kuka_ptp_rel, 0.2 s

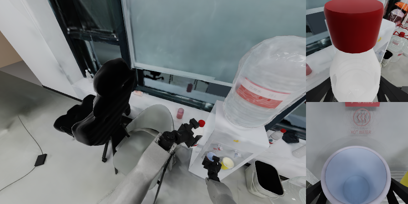R joints 0 -8 -3 45 -17 20 -10, 529 -413 484, 84 -38 -40, -41 -91 0, 79. L joints 10 11 -37 -105 5 34 28, 508 -179 915, 40 -85 -34, -90 -43 0, 58. Torso joints -310. Base. Camera 160 61 1477, 73 0 -69, -1 -100 0

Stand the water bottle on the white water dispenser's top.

R: PTP_REL {A1 4.78, A2 0.78, A3 0.06, A4 5.48, A5 0.00, A6 -1.16, A7 -1.37}
R: GRIP(80.2)
L: GRIP(47.1)
